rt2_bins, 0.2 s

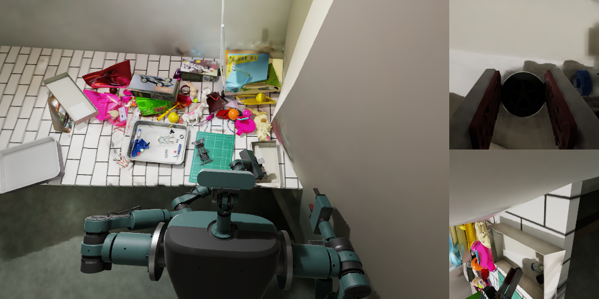R 249 -414 174, 76 0 -65, -65 0 -76, 86. L 433 -183 46, 26 -52 -81, -90 -44 0, 23. Camera 46 1 1324, 34 1 -94, 6 -100 1

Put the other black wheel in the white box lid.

0 128 128 128 128 128 128 0 128 128 125 128 128 128 255
